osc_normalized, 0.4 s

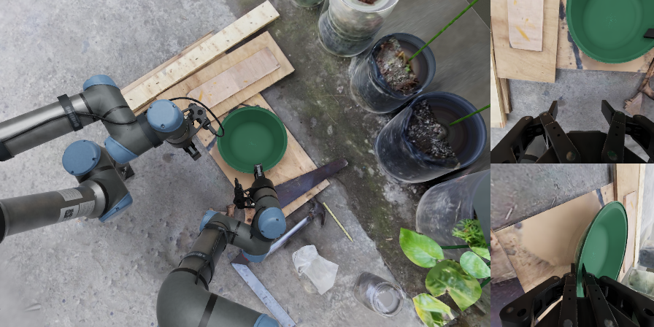R 465 3 65, 23 60 -76, 26 72 64, 10. L 299 176 181, 0 1 -100, 15 -99 -1, 76. Camera 339 -129 1202, 9 15 -99, 86 -52 0

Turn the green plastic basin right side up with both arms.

[0.001, -0.001, -0.006, 0.000, 0.000, 0.000, 1.00, 0.000, 0.000, 0.000, -0.001, 0.000, 0.006, -0.73]
